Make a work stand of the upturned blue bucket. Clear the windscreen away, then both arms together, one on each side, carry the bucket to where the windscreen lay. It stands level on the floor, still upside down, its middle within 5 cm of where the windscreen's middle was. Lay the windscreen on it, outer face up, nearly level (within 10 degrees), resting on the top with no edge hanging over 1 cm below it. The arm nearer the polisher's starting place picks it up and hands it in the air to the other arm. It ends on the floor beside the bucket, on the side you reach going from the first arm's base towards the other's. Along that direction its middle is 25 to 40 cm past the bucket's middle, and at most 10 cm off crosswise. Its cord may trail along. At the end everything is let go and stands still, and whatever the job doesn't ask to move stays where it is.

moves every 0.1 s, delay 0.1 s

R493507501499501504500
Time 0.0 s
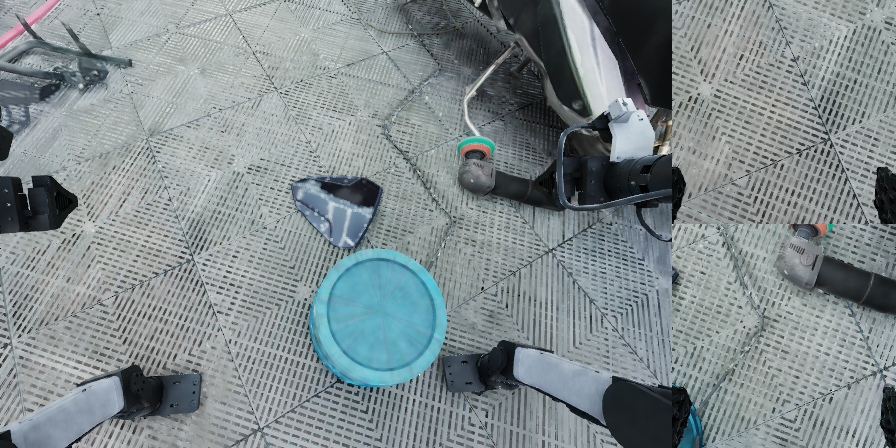C566 R599611316497588548600501504094 L401610306496587550600501506094

R486514503498501509500
R469530506497502520490
R453538510497504529490
R440544513498505537486
R434541517500507541491
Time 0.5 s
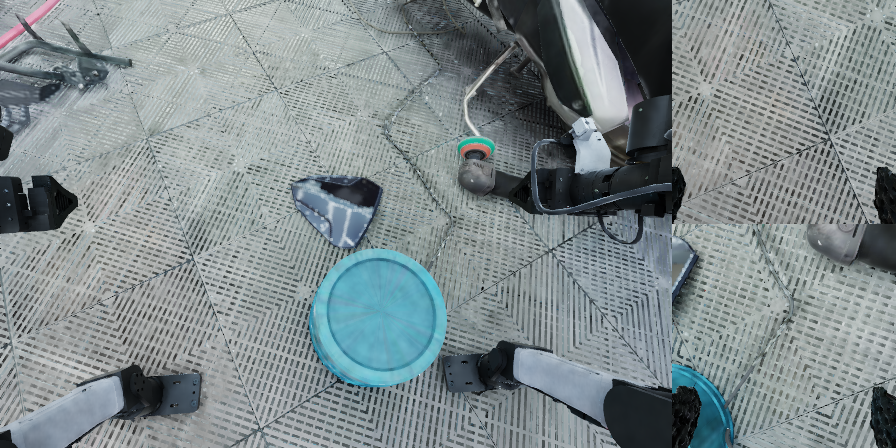C566 R589628315479591537597523500080 L401610306496587550600501506094

R432538521501508544488
R431535524502509546492
R430533526502509547487
R430530527502509548491
R431525530503508547488
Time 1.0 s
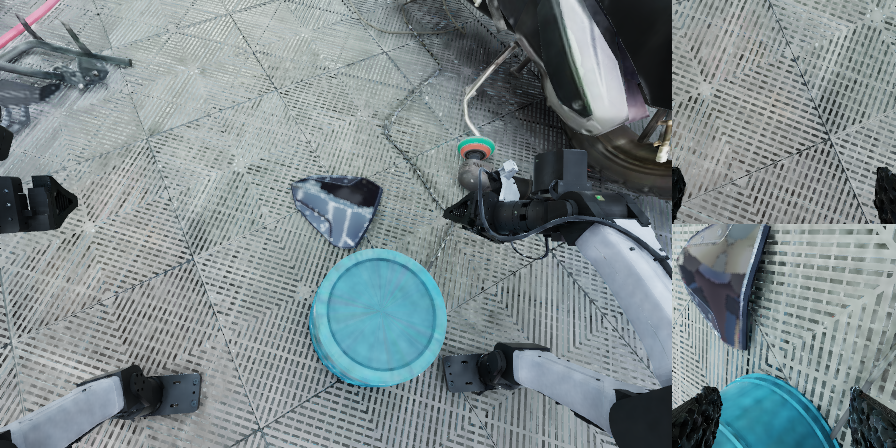C566 R565655317441574533574566484060 L401610306496587550600501506094

R434524532503507546492
R447511530505506539494
R458498529508505532500
R472483525510503523500
R483474520511501516500
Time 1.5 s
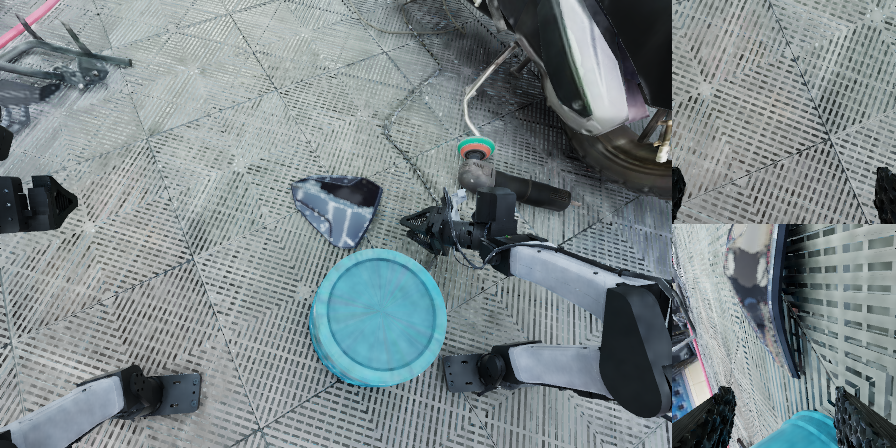C566 R547671323421549537541587472050 L401610306496587550600501506094

R490472514510499510500
R493481507507498507500
R494488503504498504500
R495490502503498503500
R496493500502498502500
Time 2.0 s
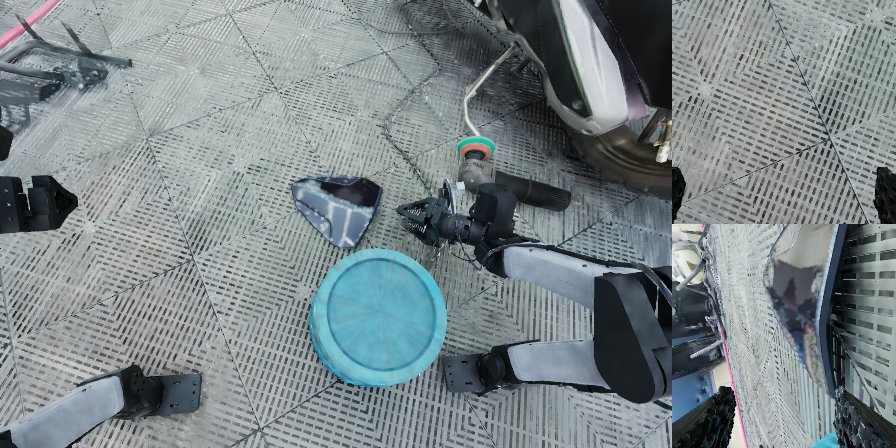C566 R546666327419541542535591479050 L401610306496587550600501506094

R497496500
R498497500
R499498501
hold
hold
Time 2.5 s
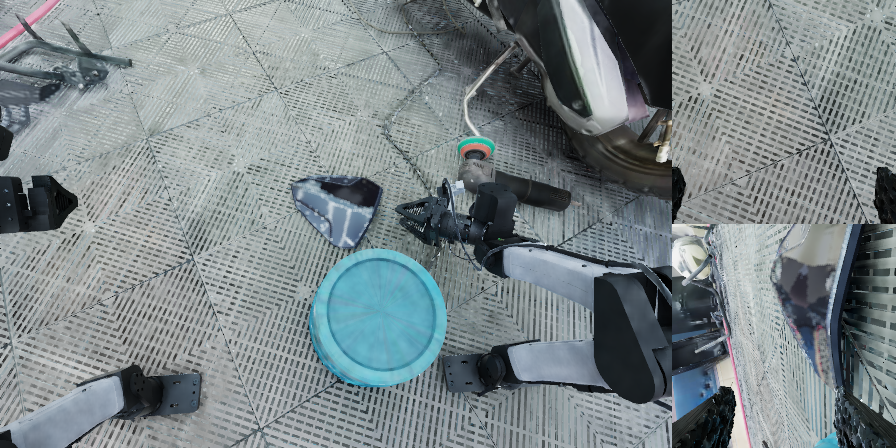C566 R545665326417539541534592480050 L401610306496587550600501506094

hold
R498504502
R496509504
R490520507
R486530510
R483535513501501500500
R483534517503502500500
R482524521505503500500
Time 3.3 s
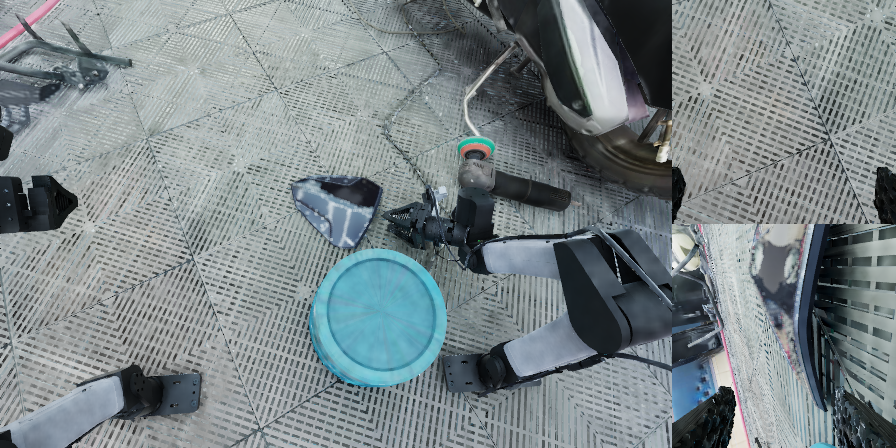C566 R538678327416541535534591477050 L401610306496587550600501506094

R480514525506504500500
R477502527507504500500
R477498526506505500500
R479499523504505500500
R480502521502505499500
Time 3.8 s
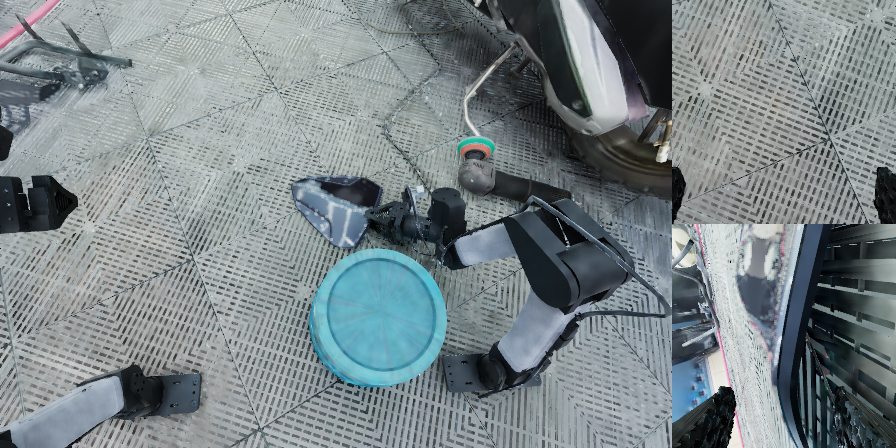C566 R528681333415538536534592482050 L401610306496587550600501506094

R486504518501505499500
R491504516501505499500
R498505512500506499500
R501505510500505498500
R502503509501505499500
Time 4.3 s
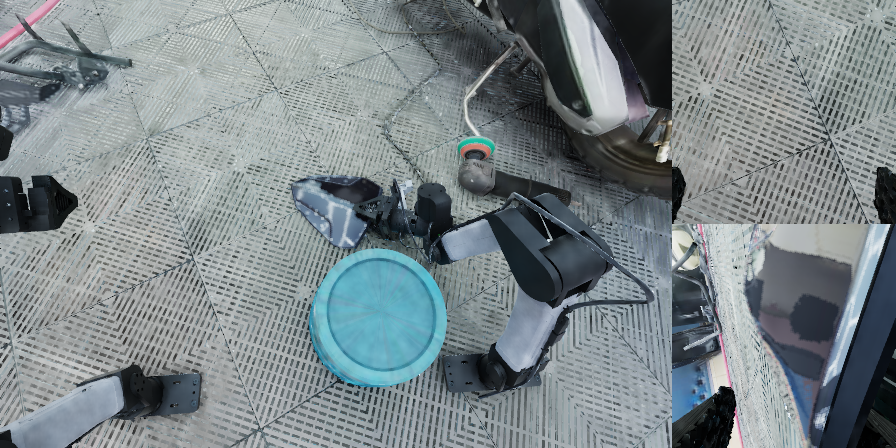C566 R523682336415538537534592482050 L401610307496587550600501506094

R502501508502504501500
R502498508503504503494
R502497507503504506494
R503496506504503507488
R503496504504503508488
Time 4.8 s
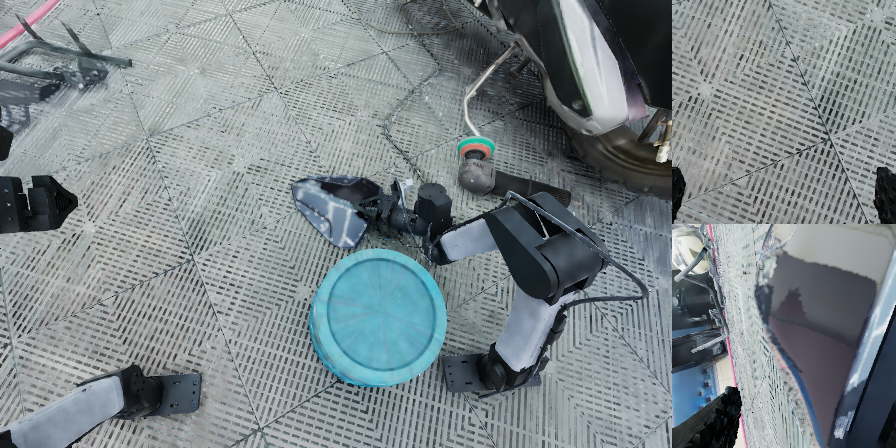C566 R523680337414533540529594484040 L401610307496587550600501506094

R503493501503502508488
R503488500503502507488
R504479501504501508488
R504473501504501508488
R505466501505502509488
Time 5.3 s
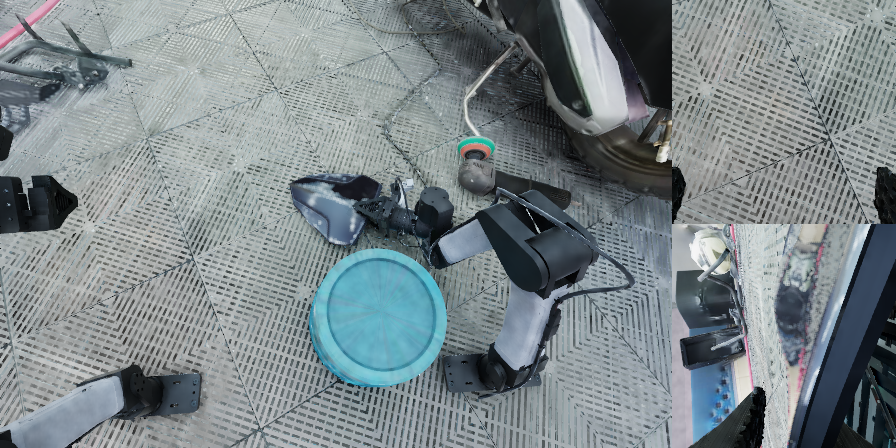C566 R522677337412525540521597486017 L401610307496587550600501506094

R506459502505502509490
R506457503507502509493
R505459504507502508495
R505469504507502506495
R506478503505502504495
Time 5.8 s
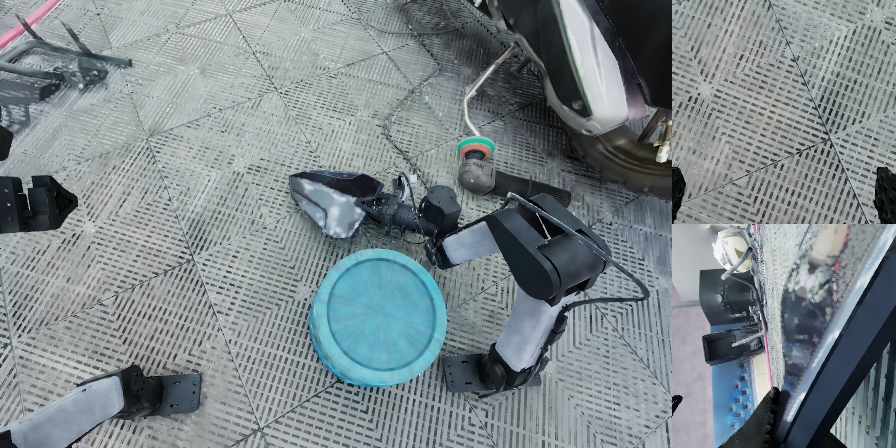C566 R522669337411518541514598487007 L401610307496587550600501506094

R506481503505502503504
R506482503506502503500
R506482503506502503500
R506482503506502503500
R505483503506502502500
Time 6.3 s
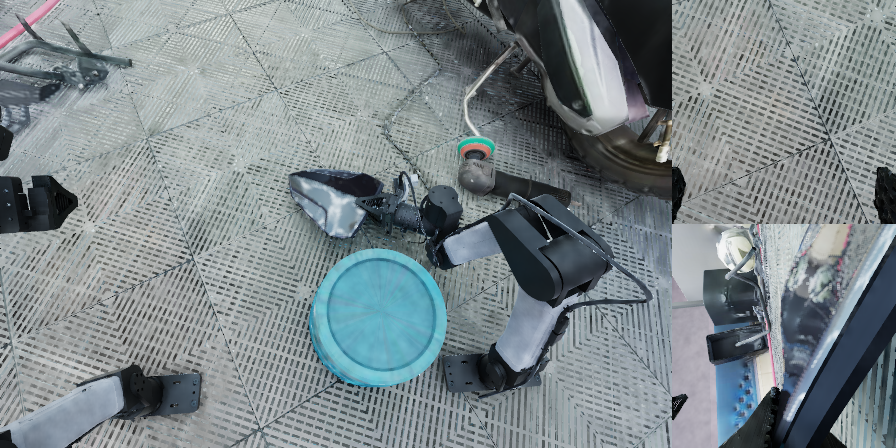C566 R522668337411517541513598488007 L401610307496587550600501506094

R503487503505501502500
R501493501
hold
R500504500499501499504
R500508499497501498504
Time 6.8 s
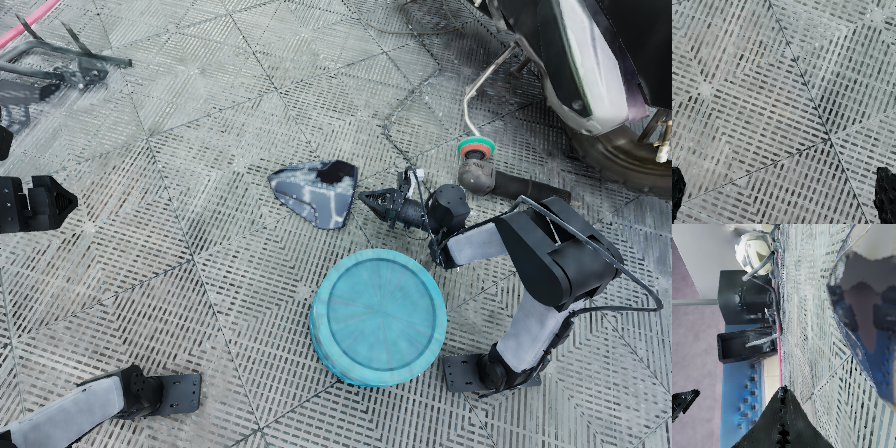C566 R523662338410511543510599495000 L401610307496587550600501506094

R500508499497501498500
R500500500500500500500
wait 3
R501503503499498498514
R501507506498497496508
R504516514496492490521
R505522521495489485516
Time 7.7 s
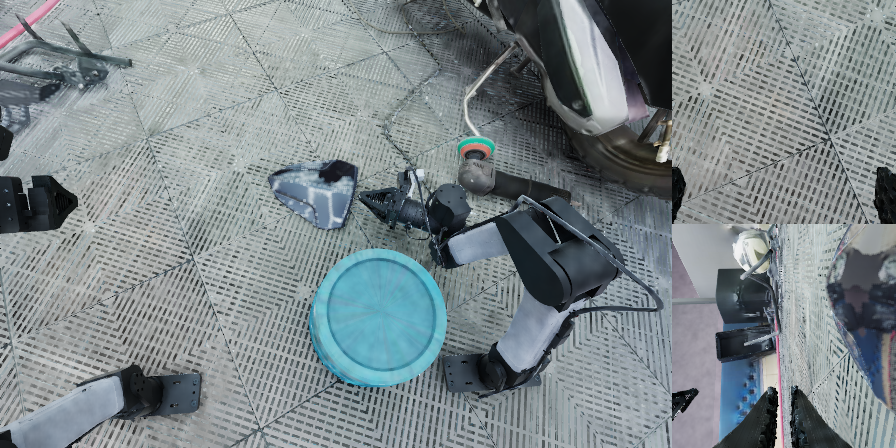C566 R524664339410514541513599494015 L401610307496587550600501506094

R505529524493486482530
R505540519490484480520
R501551508488485482514
R499562500486487484505
R493566491485491489500
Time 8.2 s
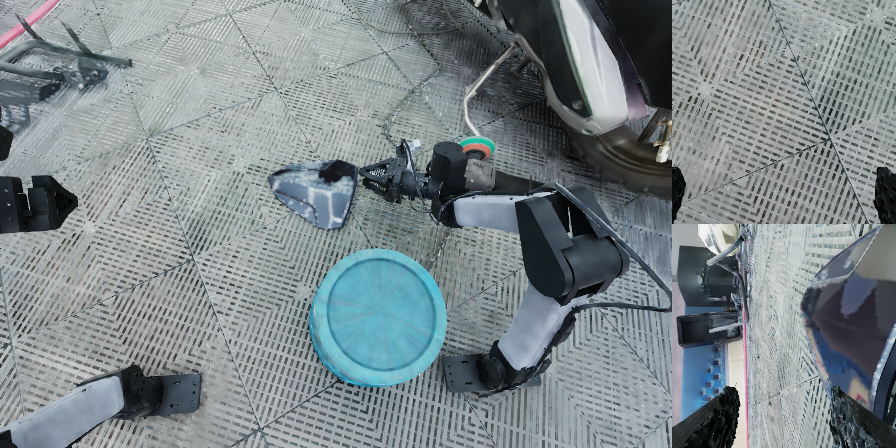C566 R525668352409530530531595498049 L401610307496587550600501506094

R488557490487494493500
R479539494491495496500
R471524500495496498500
R467516504496498498500
R469517505495500498500
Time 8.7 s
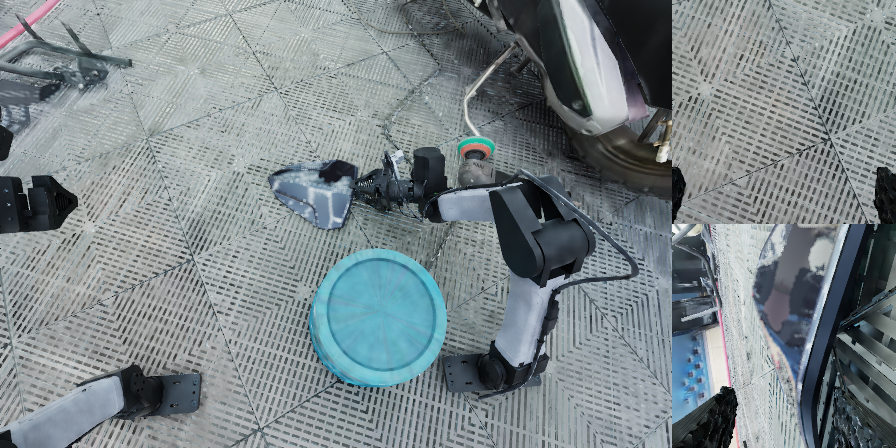C566 R518678350409536522535593493049 L401610307496587550600501506094

R477519506495501498500
R483519506495501498500
R490518505496502498500
R494516504496502498500
R495515503497501499500
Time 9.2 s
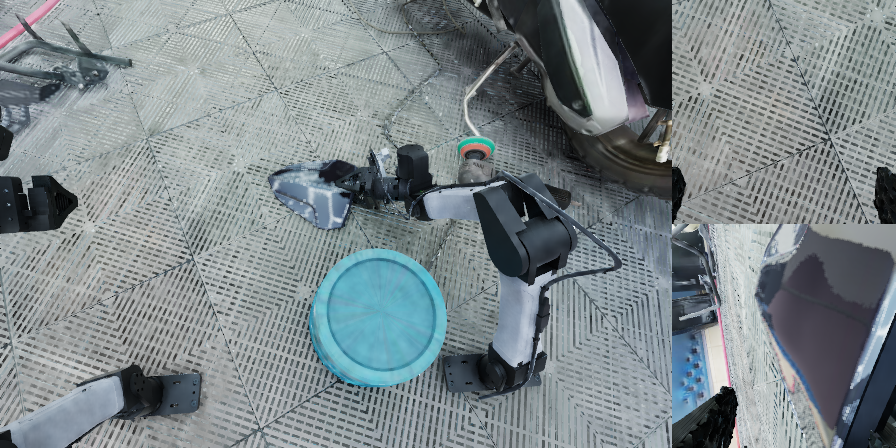C566 R513679351410537522536593491049 L401610307496587550600501506094

R496514502497500500500
R495511502498500503494
R496509502498500506494
R496507501499500508488
R496507498499499509488
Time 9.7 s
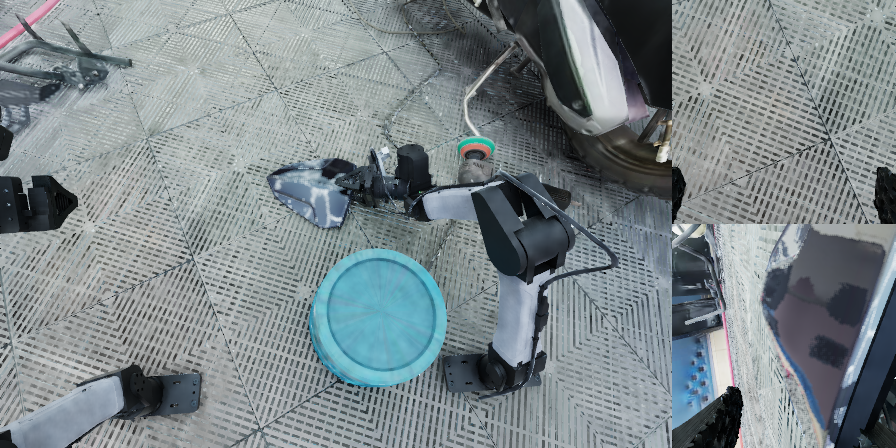C566 R512678353409533524532594493039 L401610307496587550600501506094

R496509495498498508488
R497510494497497506488
R498511495497498504488
R499513495497498502488
R499516495496498501489
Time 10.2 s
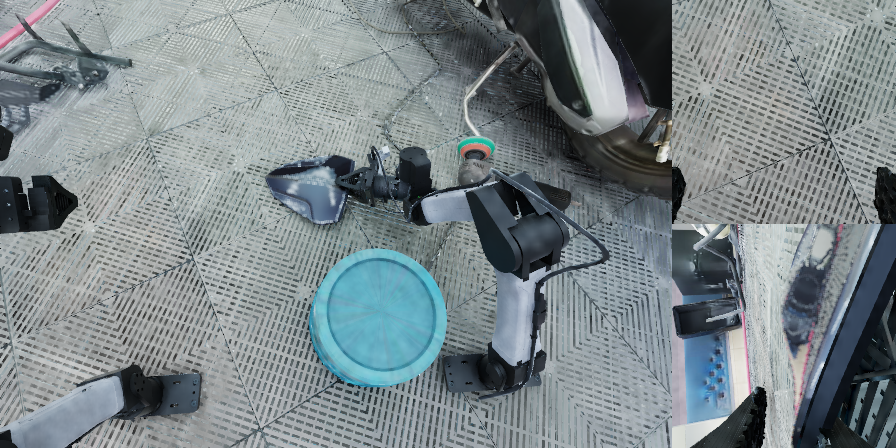C566 R511675353407525525525597495016 L401610307496587550600501506094

R499517495496498501491
R500518495496498500493
R500516495496498500495
R500511496496499499495
R501510496496499499495
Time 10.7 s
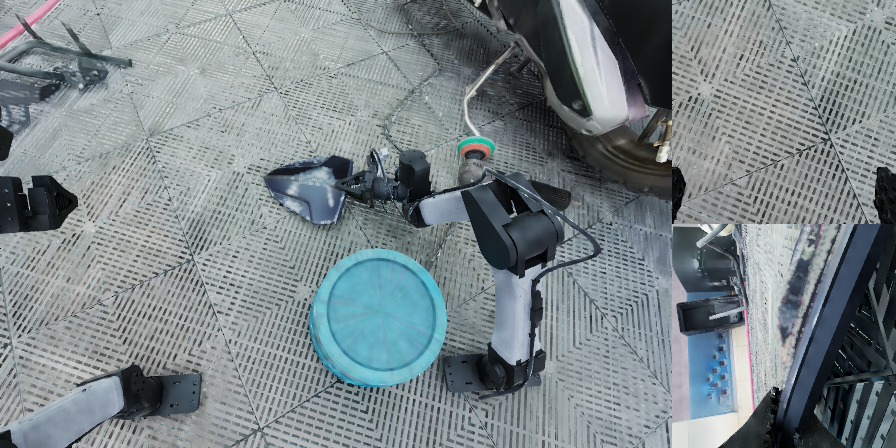C566 R511677353406524524523597496007 L400610307496587550600501506094

R501509497496500499504
R501509497496500499500
R501508497496500498500
R500508497496500498500
R500508497496500498500
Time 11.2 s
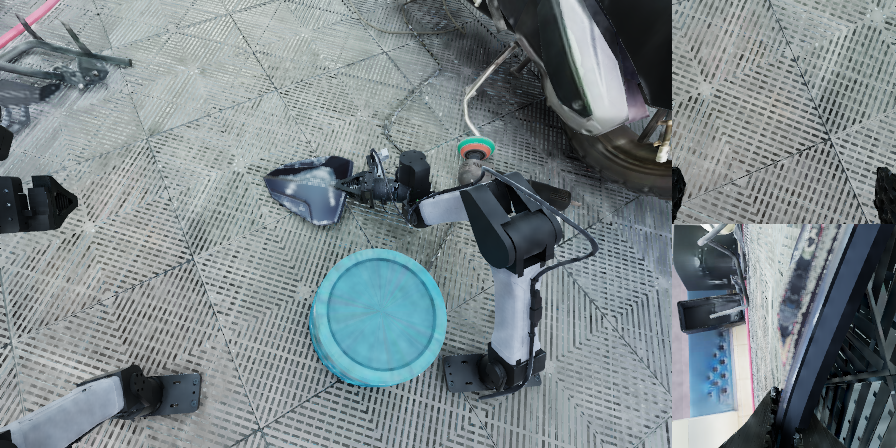C566 R511677353406523523523597496007 L400610307496587550600501506094

R500508497496500498500
R501507497496500498500
R501507498496500499500
R501505498
R500504498
R500504499
R500504499
R501504499
R500503499
R500502499
R500502499
R501503499
R501502499
R500502499
R500502499
R500502499
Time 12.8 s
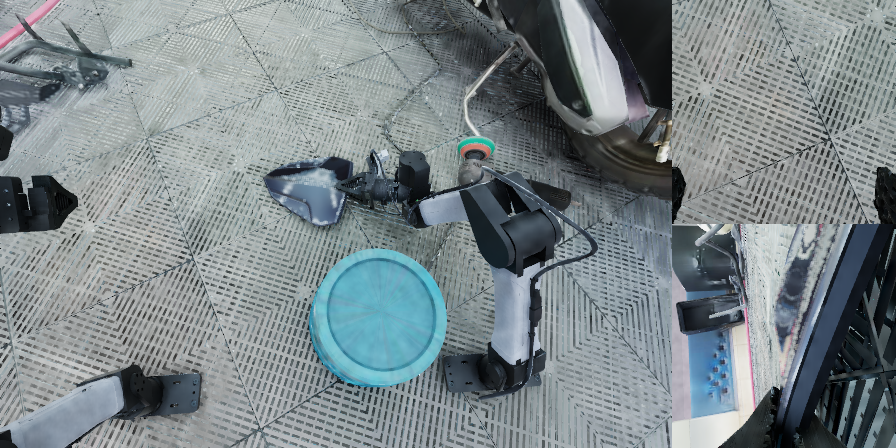C566 R511678352406524523523597494007 L400610307496587550600501506094

R500502499
R500502499
R500498500
R501494500500500501500
R501483500500500504500
R500473500501500506500
R499463499503500508500
R499453500505500510500
R499450500508500510500
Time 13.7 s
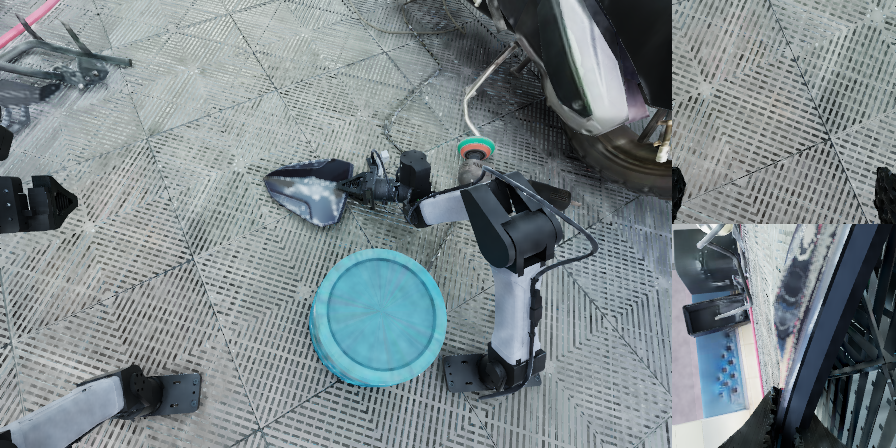C566 R511677352405523521520597486007 L400610307496587550600501506094

R499449501510500509500
R498451503514500508500
R498452505516500508500
R498452506517500507500
R498452506518500507500
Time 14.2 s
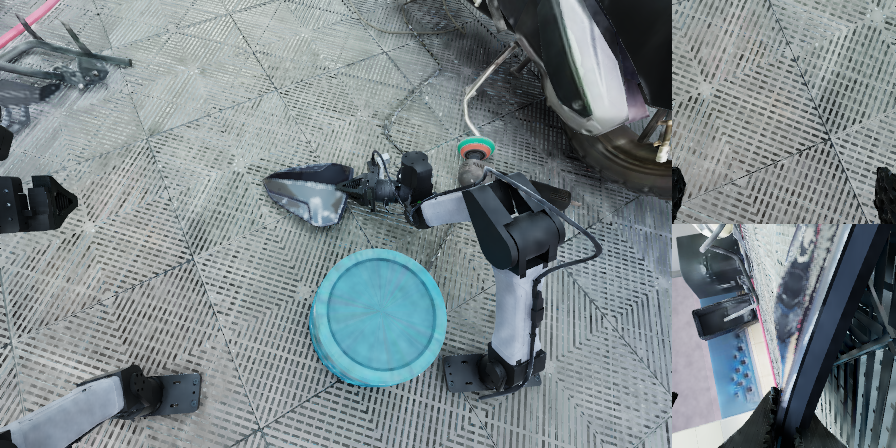C566 R511676350405522520518596479007 L400610307496587550600501506094

R498453506518500507500
R498453506518500507500
R498454507519500507500
R497455508519500506500
R497459509519500506500
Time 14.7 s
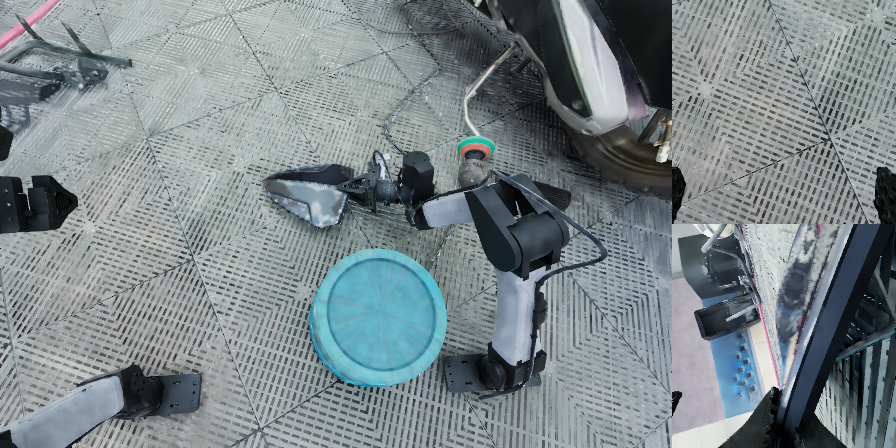C566 R512673350405521521517596479007 L400610307496587550600501506094

R497466508517500506500
R497476507515500505500
R498484506512500504500
R498487505510500503500
R499491504508500502500
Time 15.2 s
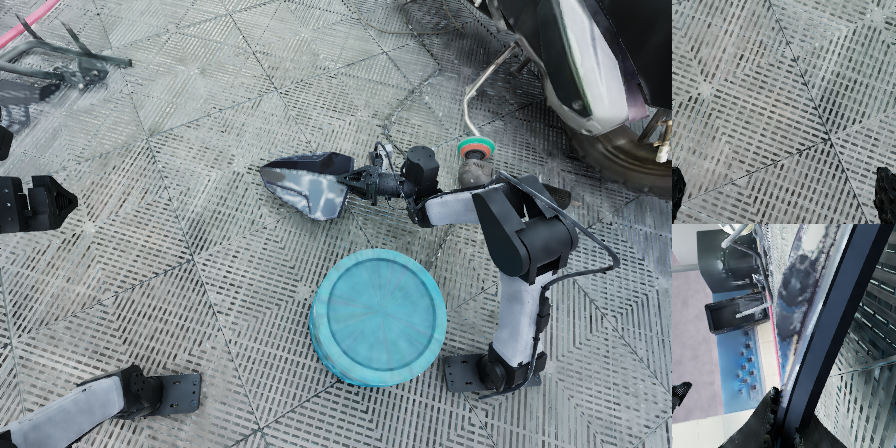C566 R511667351404516522514598489007 L400610307496587550600501506094

R499493504506500501500
R499496503503500501500
R499498502
R499499502
R500500502
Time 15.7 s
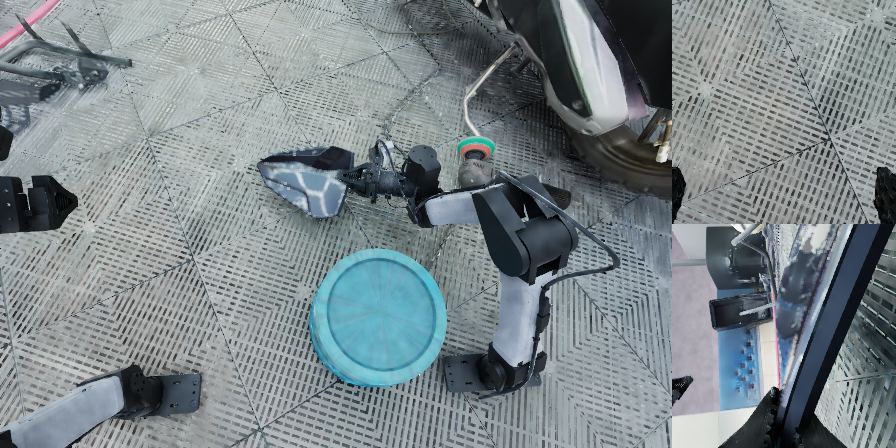C566 R511665352404514523513599495007 L400610307496587550600501506094

R500501502
R500502501
R500503501
R500504500
R500503500
R501504500
R501504500
R505497498499501499500
R509490496499502499500
R520473491498504499500
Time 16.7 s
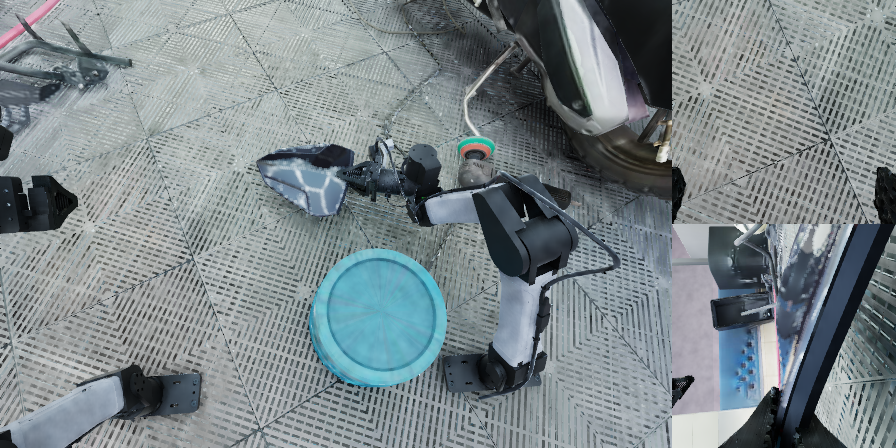C566 R511664352404513523512599495007 L400610307496587550600501506094

R530456485498506499500
R539441480499508500500
R543437479500509500500
R548447476497509499500
R550459474494509498500
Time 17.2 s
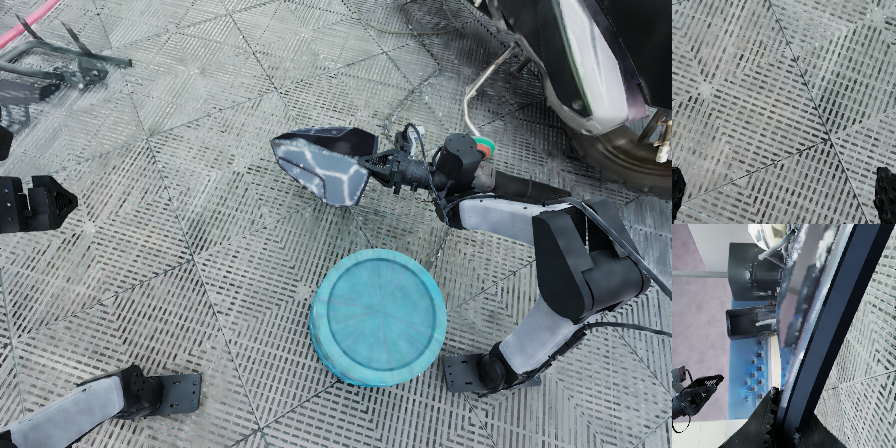C566 R525639347406509533510600501007 L400610307496587550600501506094

R554472470491508498500
R555479467491507497500
R558490464491507497500
R560498462491506498500
R561515460491506499500
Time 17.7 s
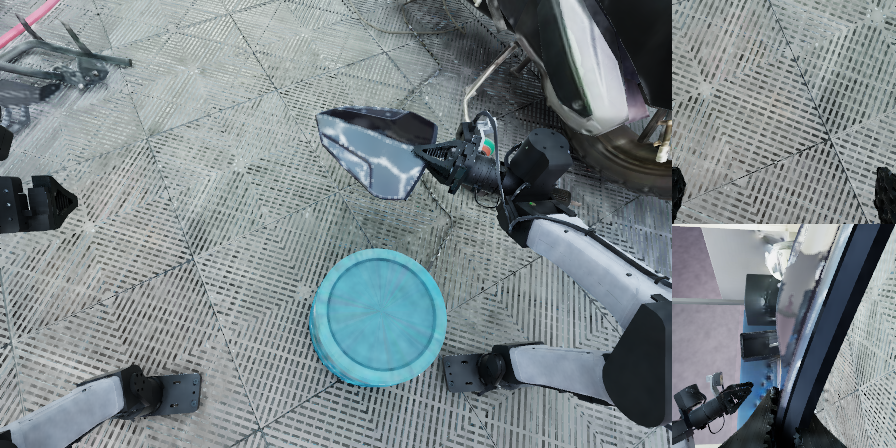C566 R549621337412509547510600500007 L400610307496587550600501506094

R560526460491505499500
R555540459491504500500
R551546460492503500500
R545554460493501501500
R541558460495501502500
